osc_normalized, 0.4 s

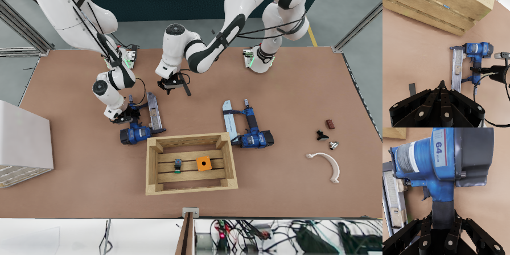R 430 -365 24, 1 6 -100, 24 -97 -6, 54. L 341 -117 198, 15 -23 -96, 26 -93 27, 0. Camera 824 27 937, -34 -2 -94, 0 100 -2

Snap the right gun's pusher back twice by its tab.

[-0.046, -0.139, 0.160, -0.070, 0.199, 0.110, 0.69, 0.326, 0.504, 0.234, 0.135, 0.062, -0.003, 0.99]
